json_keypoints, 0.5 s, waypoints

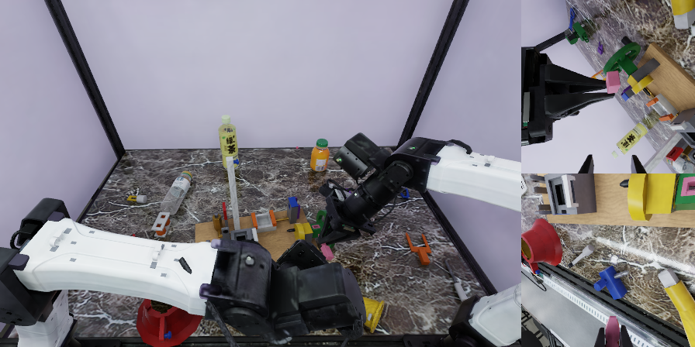R 172 -137 172, -7 53 -85, 8 -84 -53, 10. L 106 -85 220, 78 -37 -50, -22 59 -77, 28. Camera -171 -6 653, 76 1 -65, 0 -100 -1
{"right": {"points": [180.6, -200.7, 274.0, 170.6, -124.9, 180.3, 173.1, -149.8, 164.6]}, "left": {"points": [12.3, -40.8, 280.6, 101.0, -70.4, 201.5, 111.7, -99.1, 239.1]}}

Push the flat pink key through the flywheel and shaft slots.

{"right": {"points": [189.0, -187.1, 297.7, 188.7, -104.3, 210.2, 191.9, -119.8, 197.9]}, "left": {"points": [10.1, -46.7, 278.0, 102.1, -75.1, 202.5, 110.5, -104.8, 238.9]}}
